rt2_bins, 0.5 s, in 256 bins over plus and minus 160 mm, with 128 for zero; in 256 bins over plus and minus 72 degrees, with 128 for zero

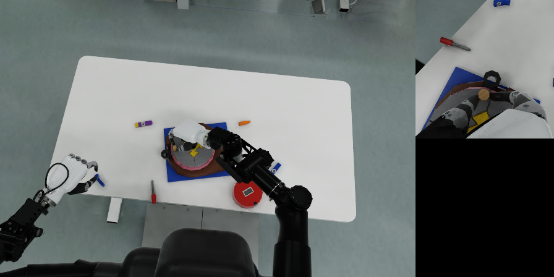R 432 105 100, -35 49 -80, 82 57 -2, 12, tips 10 131 185, 14 166 205, -4 127 155, -24 136 149, -45 144 144. L 296 330 180, 26 -65 -72, 94 -1 34, 15, tips 15 111 199, 12 162 213, 23 124 157, 41 135 149, 59 146 140. Camera 66 -23 1223, 34 1 -94, 9 -100 2

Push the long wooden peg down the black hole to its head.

0 129 128 117 128 128 128 255 128 128 128 128 128 128 128 128 128 128 128 128 128 128 128 128 128 128 128 128 128 205 128 128 128 128 128 128 128 128 128 128 128 128 128 128 128
